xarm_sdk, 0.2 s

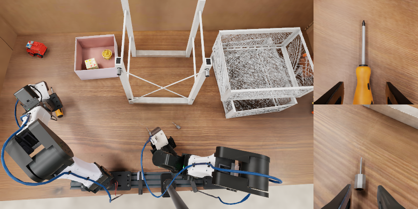R 177 49 27, 71 44 -55, 54 -84 3, 28. L 342 507 55, 53 24 -81, 42 -91 1, 44. Camera 19 47 893, 33 -1 -94, -2 -100 0
right.set_servo_cartesian([176.5, 49.3, 26.6, 176.8, -56.5, 35.6])
right.set_gripper_position(250)
left.set_servo_cartesian([342.3, 506.6, 55.0, 179.6, -35.8, 24.8])
left.set_gripper_position(389)

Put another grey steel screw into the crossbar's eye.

right.set_servo_cartesian([181.3, 58.8, 26.3, 177.9, -57.4, 34.2])
left.set_servo_cartesian([342.4, 506.4, 55.2, 179.7, -35.9, 24.9])
left.set_gripper_position(396)
